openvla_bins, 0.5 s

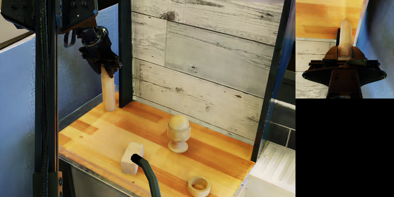R -94 -66 824, 23 56 80, -87 -26 43, 28. Camera 507, 0 -84 -55

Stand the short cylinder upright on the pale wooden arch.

129 119 120 128 128 128 79
